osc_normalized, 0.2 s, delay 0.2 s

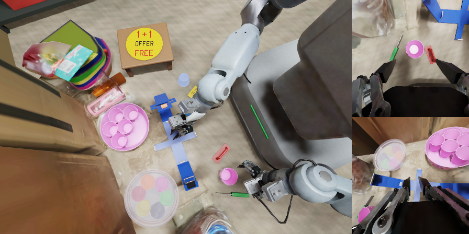R 400 -89 197, 58 23 -78, 12 -97 -20, 23. L 196 188 185, 26 -1 -97, 1 -100 1, 98. Camera 418 -16 937, -8 -19 -98, -92 39 0

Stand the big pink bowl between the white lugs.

[0.219, -0.092, -0.166, -0.212, 0.015, 0.070, 0.53, -0.007, -0.003, -0.002, -0.006, 0.001, 0.007, -0.97]
